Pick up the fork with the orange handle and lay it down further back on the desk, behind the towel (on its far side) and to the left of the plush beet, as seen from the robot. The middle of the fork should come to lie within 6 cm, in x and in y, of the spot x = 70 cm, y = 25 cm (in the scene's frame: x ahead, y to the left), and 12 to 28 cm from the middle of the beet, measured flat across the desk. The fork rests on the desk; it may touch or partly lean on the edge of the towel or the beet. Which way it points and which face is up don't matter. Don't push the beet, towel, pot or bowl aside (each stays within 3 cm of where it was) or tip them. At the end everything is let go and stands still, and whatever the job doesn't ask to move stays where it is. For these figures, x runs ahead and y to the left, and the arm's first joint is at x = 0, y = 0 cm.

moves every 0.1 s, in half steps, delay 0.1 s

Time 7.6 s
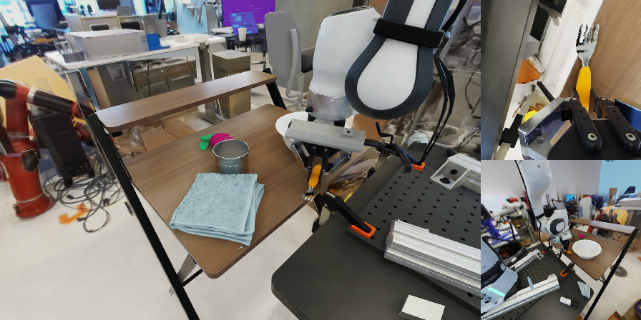C535 R543596364500600500410500543021e582432332

R502464480
R500424478
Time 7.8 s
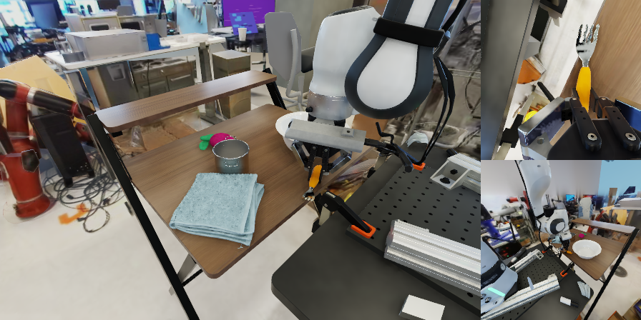C535 R544596363501600499410501543021e583431331

R500386482
R499358490
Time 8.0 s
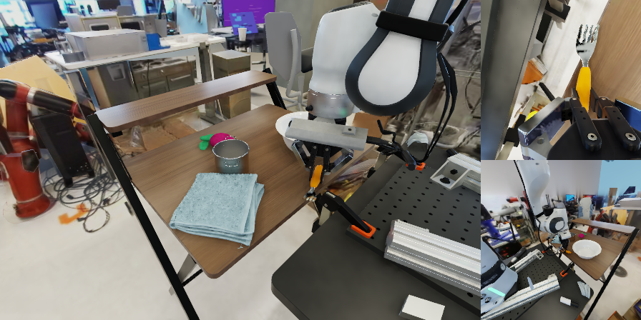C535 R544593361502600499409502542021e584430330

R503344494
R507380493
